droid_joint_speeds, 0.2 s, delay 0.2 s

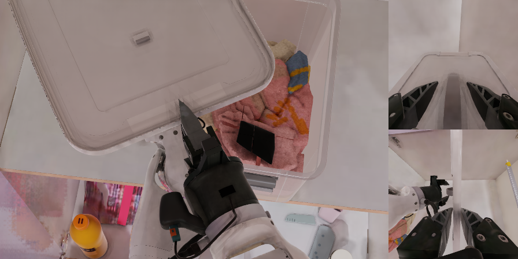R joints -43 -57 23 -123 -47 43 24, 472 83 476, 83 56 -7, 6 3 100, 14. L joints 61 -109 -99 -56 -141 26 -41, 642 205 424, 74 50 45, -56 83 0, 59. Camera 120 14 1210, 41 7 -91, 17 -99 0

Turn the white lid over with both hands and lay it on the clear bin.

[0.00, 0.00, 0.00, 0.00, 0.00, 0.00, 0.00, 1.00, 0.22, -0.07, 0.08, -0.06, 0.08, 0.11, -0.13, 0.25]
